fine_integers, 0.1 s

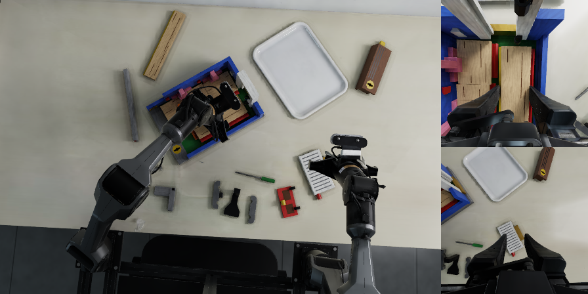R 281 -317 157, 40 0 -92, -2 -100 -1, 37. L 393 2 46, 15 -22 -96, -83 -56 0, 59. Camera 127 -26 1315, 14 1 -99, 7 -100 0
28057,-31683,15702,-30706,386,-6433,3700,39275,209,4573,26433,-13956,3593,5881

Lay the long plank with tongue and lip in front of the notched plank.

28058,-31660,15706,-30691,398,-6442,3782,39345,514,3893,26603,-13901,3554,1902
